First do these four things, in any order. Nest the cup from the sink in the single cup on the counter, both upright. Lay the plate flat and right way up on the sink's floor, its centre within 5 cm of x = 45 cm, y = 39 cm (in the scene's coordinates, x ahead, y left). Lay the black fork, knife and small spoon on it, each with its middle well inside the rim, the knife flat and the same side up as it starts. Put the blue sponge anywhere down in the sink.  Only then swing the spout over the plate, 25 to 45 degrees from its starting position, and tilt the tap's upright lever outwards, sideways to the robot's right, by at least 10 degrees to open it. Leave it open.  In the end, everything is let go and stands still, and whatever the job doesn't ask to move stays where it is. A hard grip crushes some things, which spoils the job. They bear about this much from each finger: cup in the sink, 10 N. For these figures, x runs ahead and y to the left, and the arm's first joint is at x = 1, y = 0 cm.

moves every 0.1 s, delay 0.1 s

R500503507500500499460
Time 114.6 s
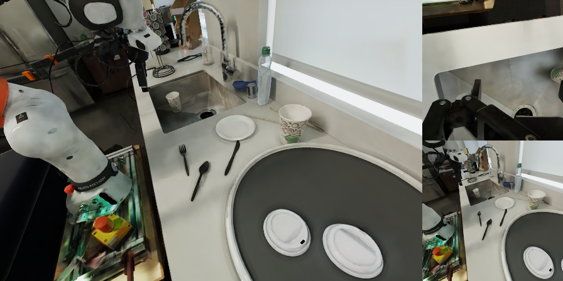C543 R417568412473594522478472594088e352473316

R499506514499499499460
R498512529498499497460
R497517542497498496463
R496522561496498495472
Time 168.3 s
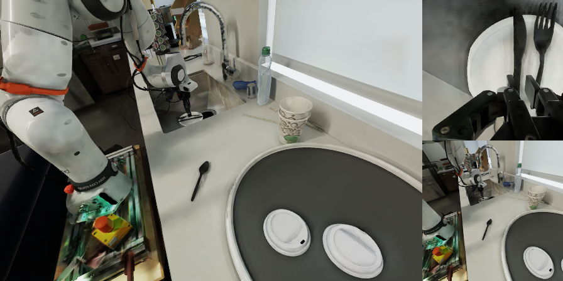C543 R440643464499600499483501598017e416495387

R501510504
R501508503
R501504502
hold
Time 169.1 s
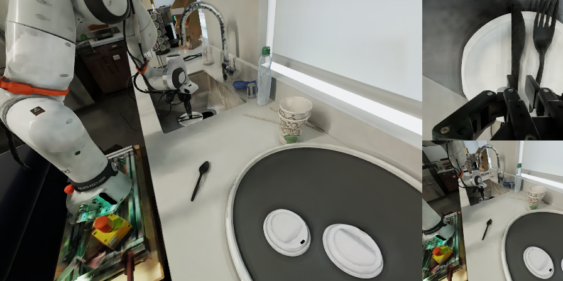C543 R441646465500600500482500598017e416497389

R499498498
R499498498
R499498498
R499498498
R499498498
R499498498
R499498498
R499498498
R499498498
R499499498
R499499498
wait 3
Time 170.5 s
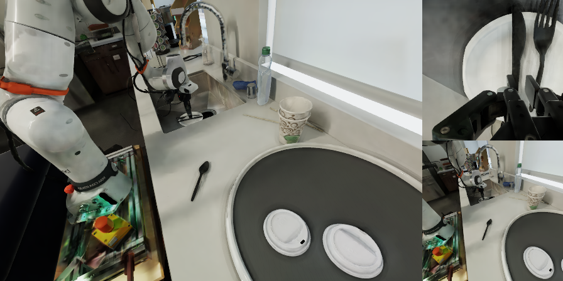C543 R441646465500600499482500598017e416496389

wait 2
R500493500
R500486500
R503471493500501500500
R505459486499503500500
R509445472499506501500
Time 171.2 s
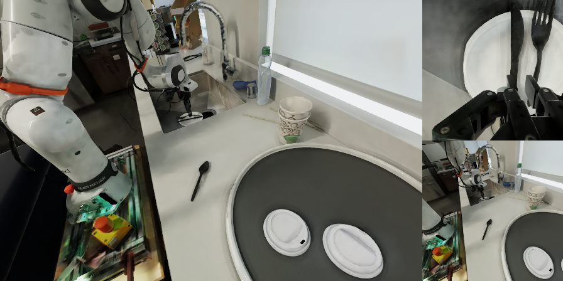C543 R442642465501600500482500598017e414493387

R512434461500509501500
R514426451500511502500
R515421445500512502500
R515421439500515502500
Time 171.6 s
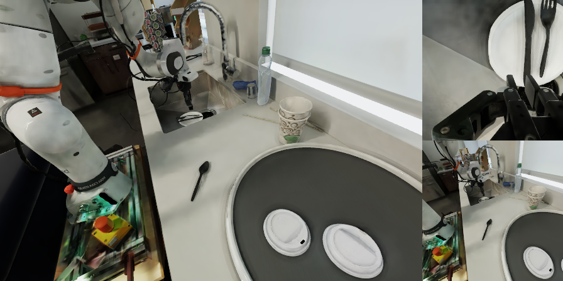C543 R447628458502600499489501599017e411484378

R514424436500517502500
R515434430501522502500
R517442425501527501500
R521457418501534501500
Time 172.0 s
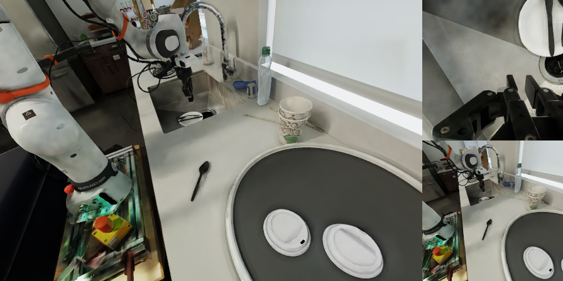C543 R455603438501600498508501600017e400471357

R522467415501539501500
R523479413502544501500
R523486413502547501500
R521491413502548501500
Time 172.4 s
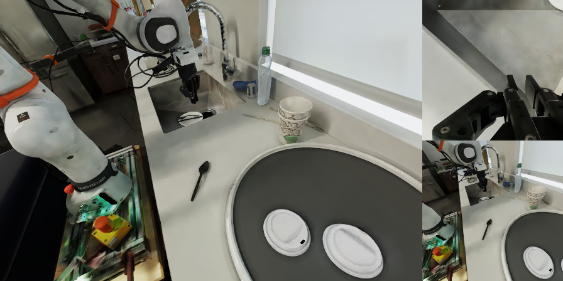C543 R463594412501600498544502590017e389466343

R520493414502548501500
R517495414502548500500
R514495413502547500500
R510497412501546500522
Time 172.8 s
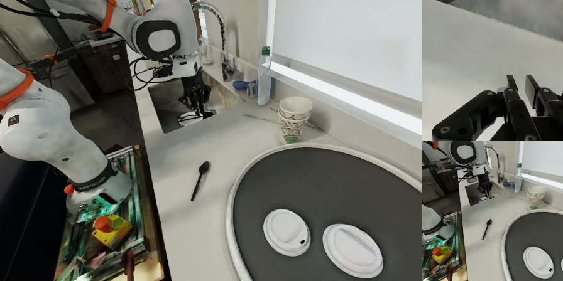C543 R470593387499600499576501564017e383465335

R507498411501544499522
R503501410500542499520
R499503409499541499511
R496504413499538499500
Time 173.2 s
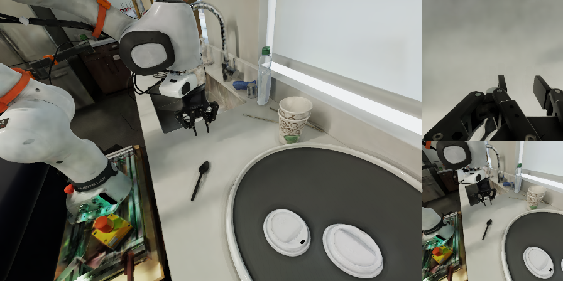C543 R472594357498600500598502520038e375465330

R494505417499535498500
R495505430500530498500
R496504440500525497500
R499502456499519497500
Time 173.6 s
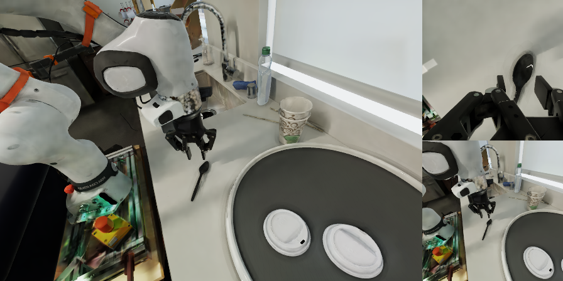C543 R469596332497600501599503487040e370466330

R502501467499515498500
R505499481499510498500
R507498489499506498500
R507498493499504498500
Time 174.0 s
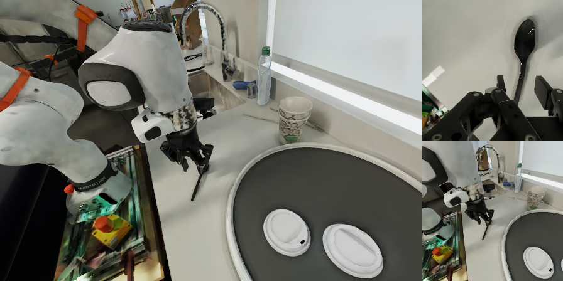C543 R467597324498600501597503475040e369466330

R507498494499503498500
R507498494499503498500
R508498494499502498500
R507498494
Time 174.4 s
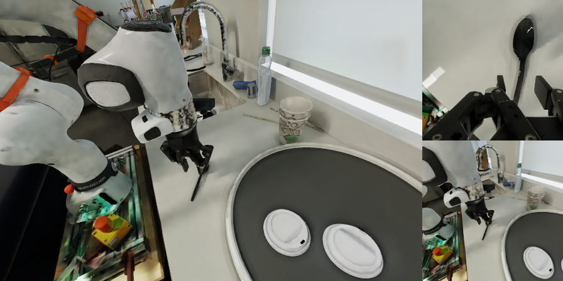C543 R467597323498600501596502473040e369466330

R505499496
R504499497
R503500499
R502500499
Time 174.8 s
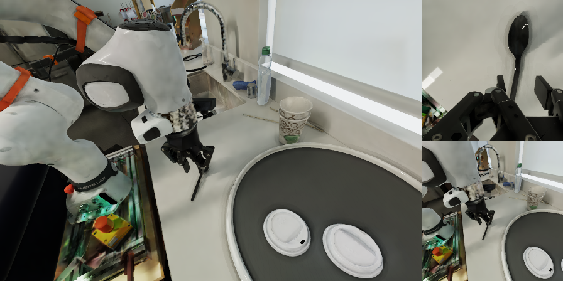C543 R468597322500600500596500472040e369466330

R502500499
hold
hold
hold
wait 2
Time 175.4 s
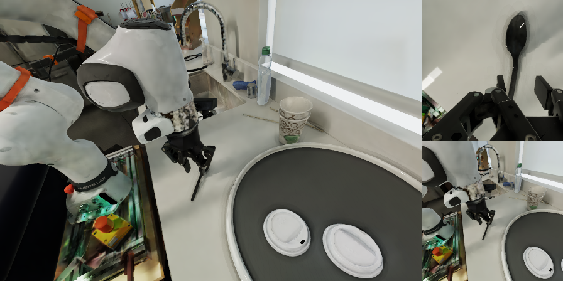C543 R469597322500600500596500472040e369466330

hold
hold
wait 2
R500506501500501500493
R500512501500502500493
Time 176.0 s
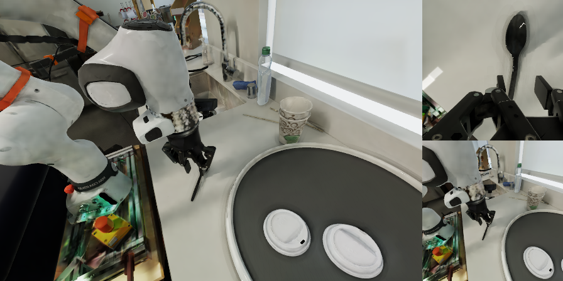C543 R469597322499600500596501472039e370466330

R500519501500503500494
R500524501
R499525501
R499523501
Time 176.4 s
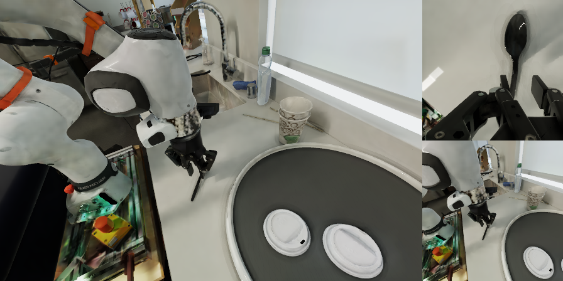C543 R469601321499600500596501471032e374466330

R498519502
R498515503
R498512503
R498510504
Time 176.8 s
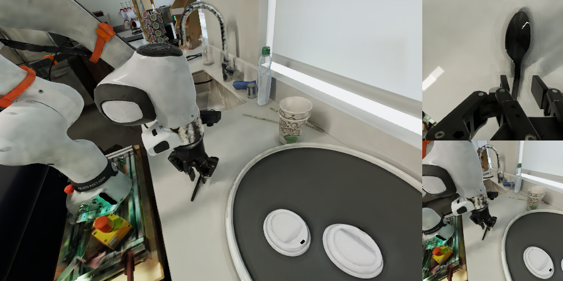C543 R469606321498600499596501470032e380465330

R498508504
R498507504
R498506504
R497504504
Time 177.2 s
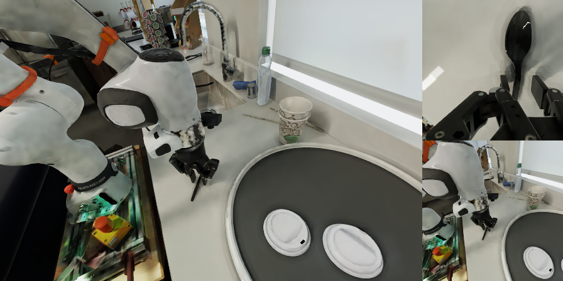C543 R469608321498600499596501470032e382465331

R497503504501501499468
R497503505501501498468
R497502505501501498471
R497502504501501499480
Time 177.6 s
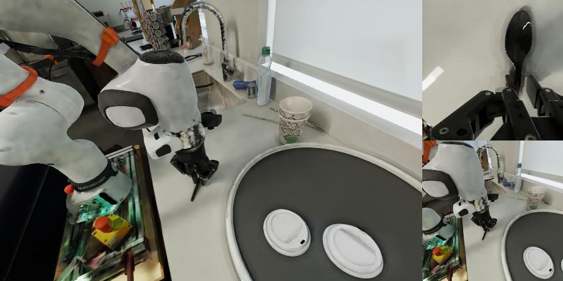C543 R469608321499600499595501470016e382465331

R498501504501501499489
R498500503501501500493
R498500503501501500493
R498500503501501500494
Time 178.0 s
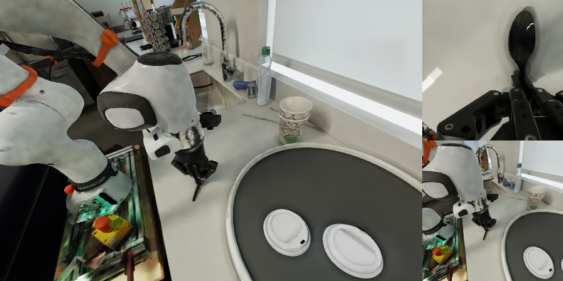C543 R469609321499600499595500470007e382465331

R498500503
R498500502
R498500502
hold
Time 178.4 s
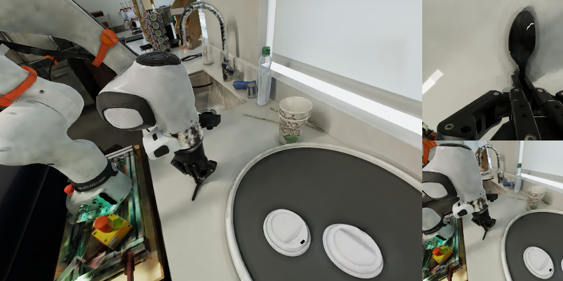C543 R469609322500600500595500469007e382465330

hold
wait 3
R502493500
R504485499
R506470505500497500494
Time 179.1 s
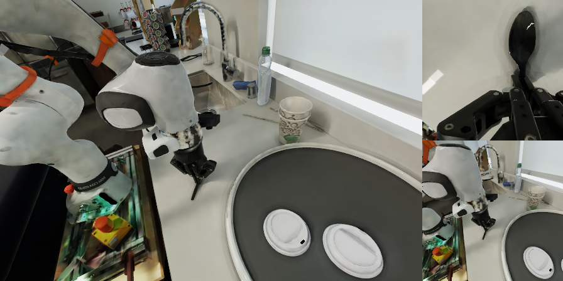C543 R469608322500600500595500469007e381465330

R508455510500495500494
R507453535500484500494
R504457556500475500494
R498467576499467500494
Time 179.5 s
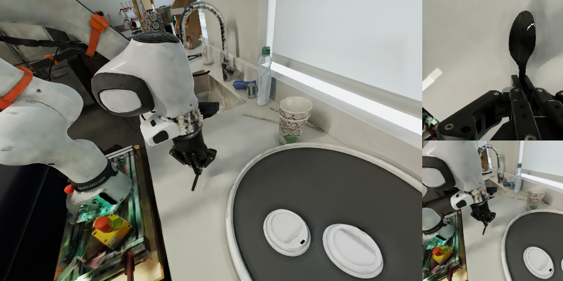C543 R470600327499600501597501476007e374465330

R495475586499463500494
R492481589499460500494
R491485589499458501494
R491488588499456501494
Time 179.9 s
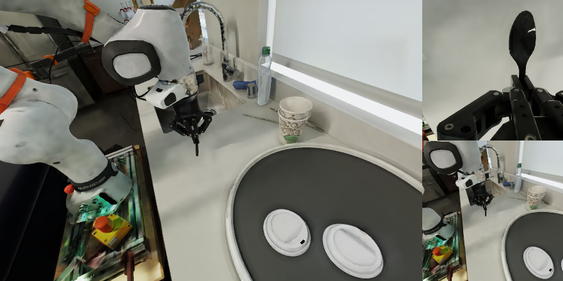C543 R467594354500600500599500511007e369466329

R492490588499455501494
R492495589499454502494
R492499591499453502494
R493503592498453502494
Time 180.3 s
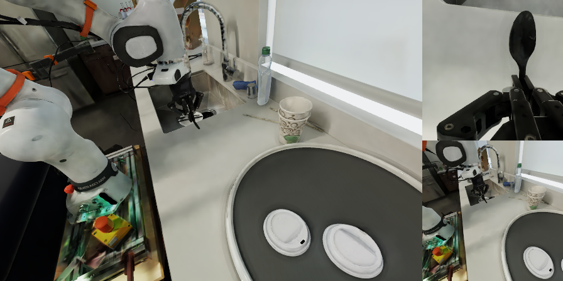C543 R462592381502600501585498553007e371466330

R494505594498452502494
R495510596499452502494
R496514598499453502494
R496527596499455502494
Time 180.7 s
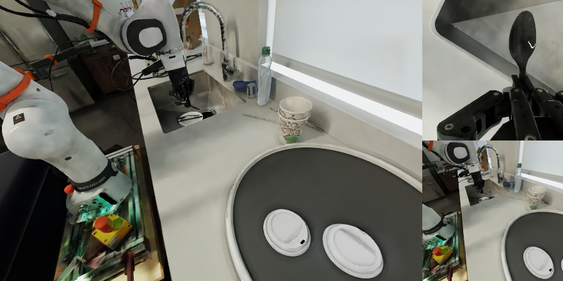C543 R455592408501600500551500586007e381465337

R496537593499458502494
R497553585499462501494
R498565578499466501494
R498577569499472500494
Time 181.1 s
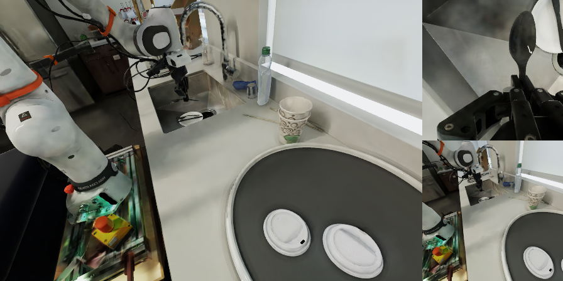C543 R449601433500600500514500599007e394468352

R498584563499476500494
R499582556499480500494
R500578551499482500494
R504565543500486500494
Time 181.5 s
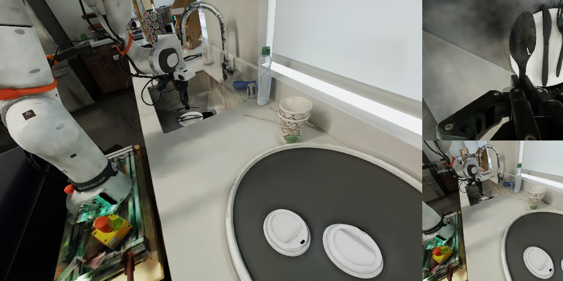C543 R444621447499600500493500600007e407477368

R507554537500488499494
R511542528500491498494
R512534521500492498494
R513526515500494497494
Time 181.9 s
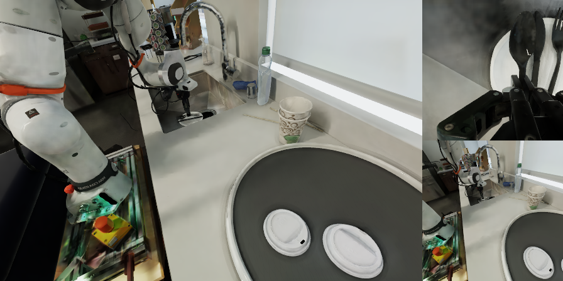C543 R441639456497600499482500598007e415489381

R514522511500495497494
R514517509500496497494
R513515508500497498494
R513512507500497498494
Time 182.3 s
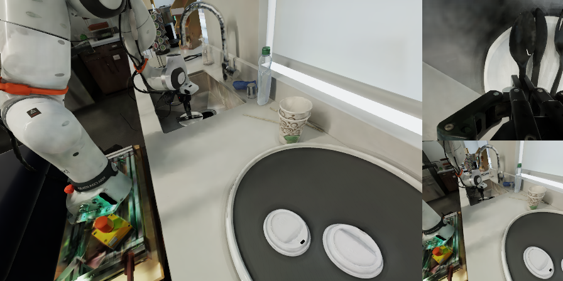C543 R441644458498600499481500598007e417493385

R513510506500497498494
R512508506500497497514
R512506506500497497510
R512505506500497497510
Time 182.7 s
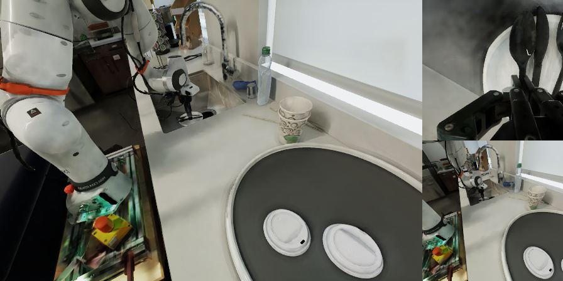C543 R442646458497600499481501598011e418494386

R511505506500497498500
R512505505500497498500
R510505504
R507504503
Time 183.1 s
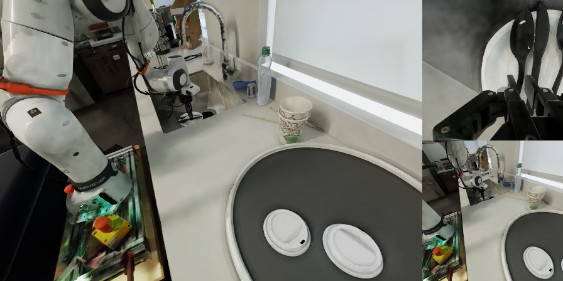C543 R443646459499600499479501598016e418495386

R503503502
hold
hold
R499498499
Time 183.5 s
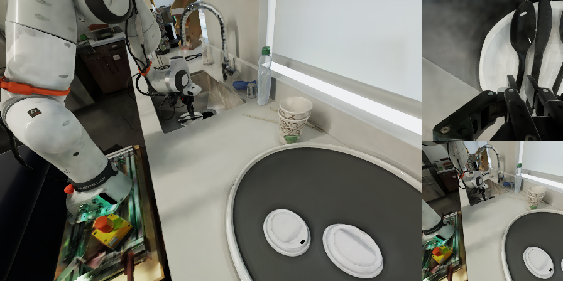C543 R445648460500600499478501598016e419496387

R499498499
R499498499
R499498499
R499498499
R499498499
R499498499
R499498499
R499498499
R499498499
R499498499
R499498499
R499498499
R499499498
R498499498
R498500498
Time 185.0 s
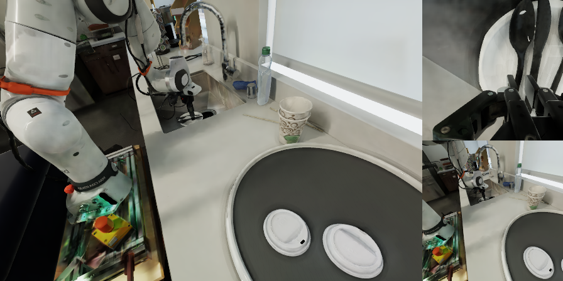C543 R445647460500600499478501597016e419496387

R498500498
R498500498
R499499498
R499499499
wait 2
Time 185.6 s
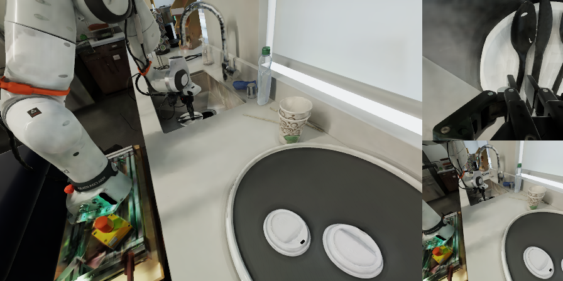C543 R445647460500600499478501597016e418496387

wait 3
R500493500
R500486500
R507472496502502499535
R515461492503504499535
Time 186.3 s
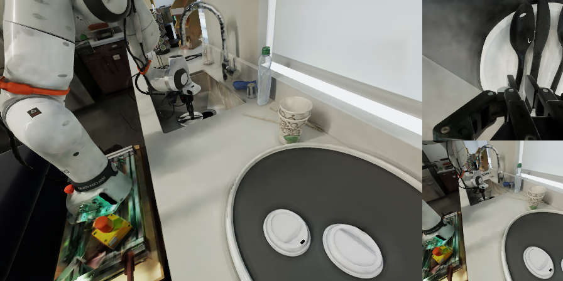C543 R444645460500600499478501598017e418495386

R529449482504508498533
R540441474505512497524
R549434468506514496515
R552431464507516496506
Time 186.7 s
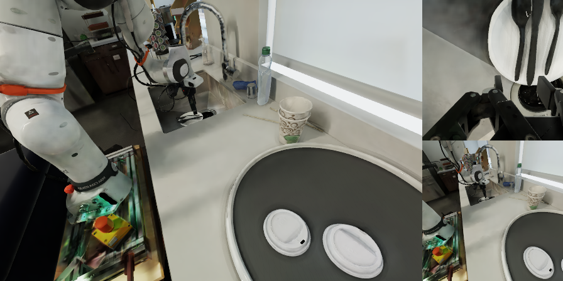C543 R453632457502600503487497599048e416487378

R553429463508516495500
R553429463508516495500
R556433467511516495500
R561437470513516496500
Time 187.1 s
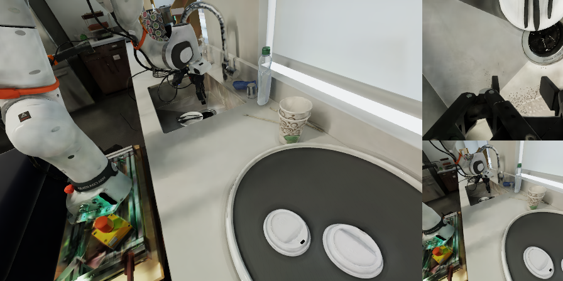C543 R470611448507599511504489599051e411477365

R570447476519516496500
R579455482524515496500
R583468490528513495500
R585478496530512495500
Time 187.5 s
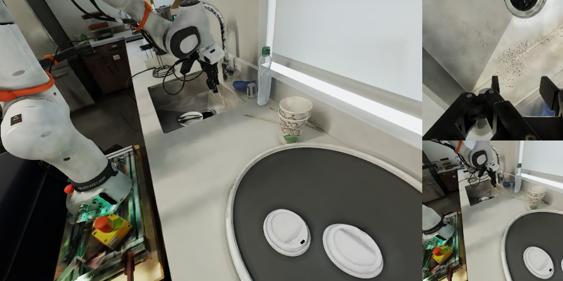C543 R490594441512595529519469593051e408472356

R578486503528510495500
R573492508525508495500
R560498511519506496500
R550501511514505497500
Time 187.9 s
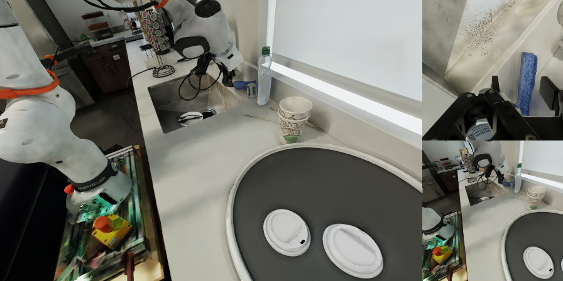C543 R508587439518583552527444579051e413474353

R537504509509504497500
R527504507505503498500
R521504505502503498500
R518503503501503498500
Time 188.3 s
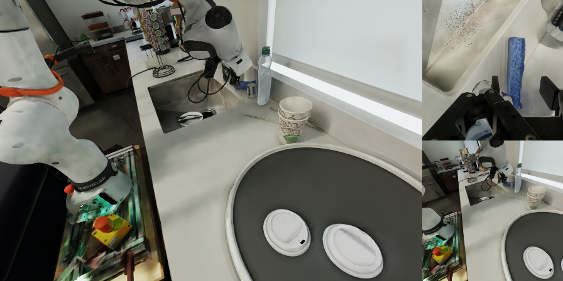C543 R514587440520578560527437573051e419476352

R517503502501503498500
R517504501501503498500
R515505500
R511505500
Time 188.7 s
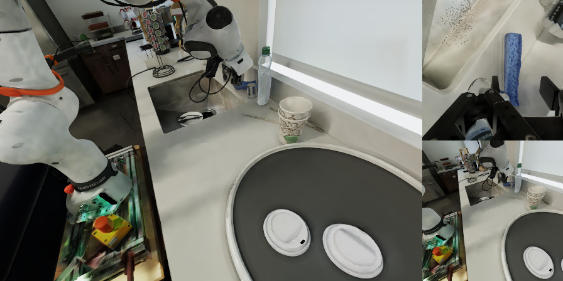C543 R516587441522577560528436572051e420477352

R506503500
R502500501
R499498501
R498497500
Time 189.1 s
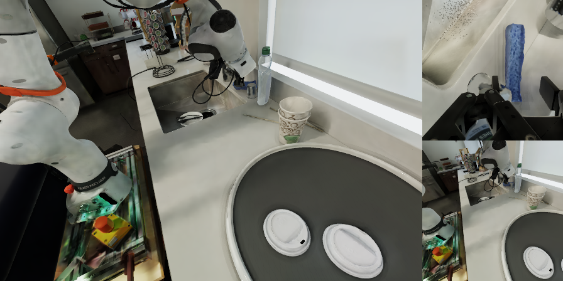C543 R519589441523577560528436571051e423479353

R497498499
R497498498
R498499498
R498499498
R498499498
R498499498
R498499498
R498499498
R497499498
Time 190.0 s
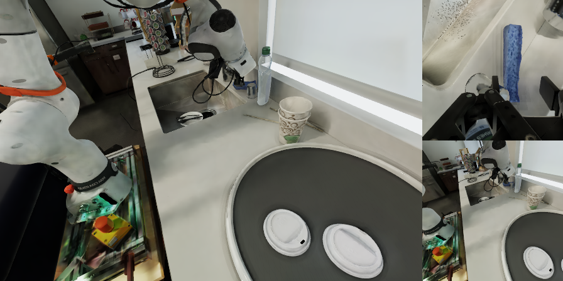C543 R519588442523576560528436571051e423479353

R497500498
R497501498
R498501498
hold
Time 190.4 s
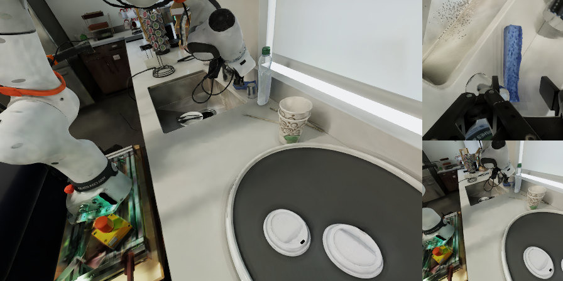C543 R519588441523577560528436571051e422478353

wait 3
R501504505499499500500
R501509511
R502517519498498501500
R503525527497497501500
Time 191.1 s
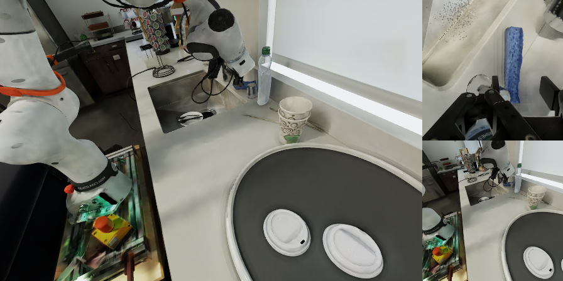C543 R518588441523577560528436572051e422478353

R508531530497498501500
R513533531
R516531527
R518528524
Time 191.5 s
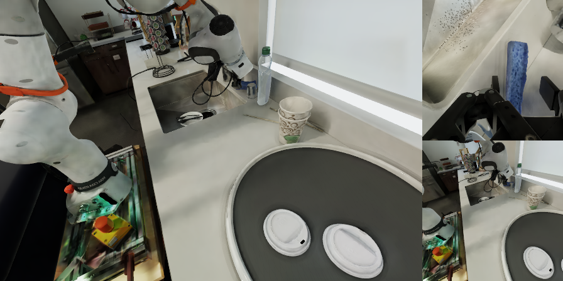C543 R516594448520579559526438574051e425481356

R517522519
R516516516
R514511513500501499460
R512508511500501499460
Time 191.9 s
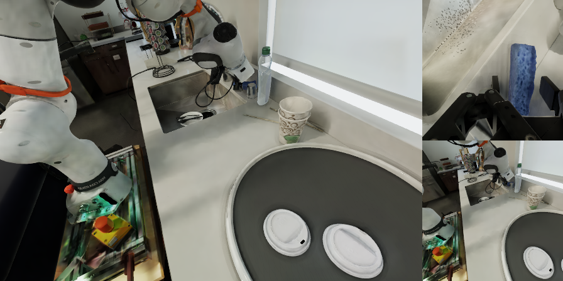C543 R518599451519579559526438574051e430485358

R510506509500501499460
R509506509500500499461
R508506509500500499470
R508506508500500500480
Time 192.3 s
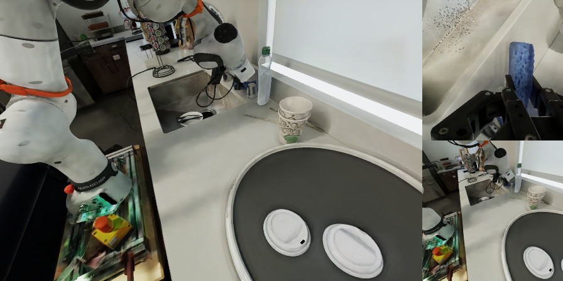C543 R519600451520578559526438574016e430486359

R507506508500501500488
R506505506500501500490
R505504504500501500490
R505503503500500500490
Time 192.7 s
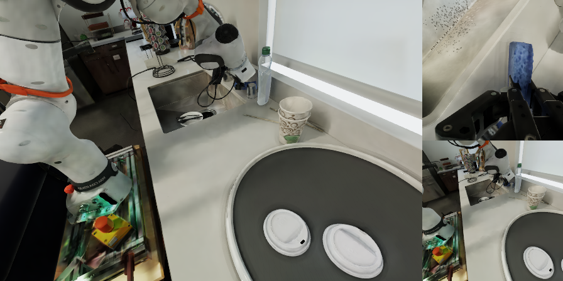C543 R519600453520579559526438574011e431487359

R505503503
R505503503
R505503502
R505503502
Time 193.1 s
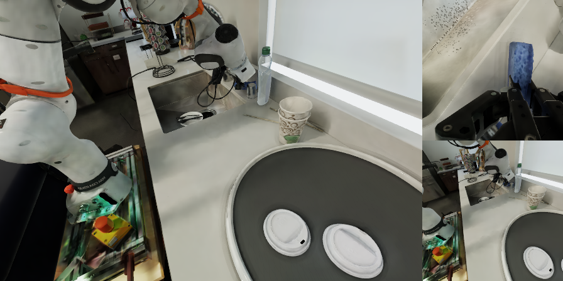C543 R519600453520579559527438574011e431487360

R505503502
R505503502
R505503502
R505503502
R505503502
R505503502
R505503501
R505503501
R502497500
R498490498
R486480496498500501490
R474471494495500502490
R451472494487500505490
R450475493488500505490
R432482491482501509490
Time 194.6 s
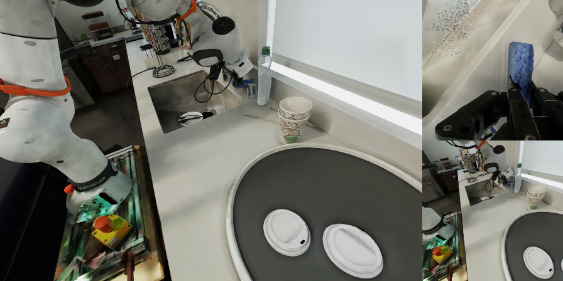C543 R516597455519582554527443577011e427485362

R427509488479501511490
R424533486476502512490
R440558488481503509490
R458576490486504506490
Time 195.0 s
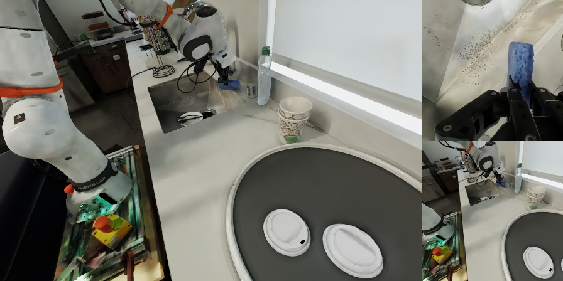C543 R498599458513592538530460587011e418481366

R473587490490504505490
R483596489491504504490
R492590488493503503490
R498573493495503501490
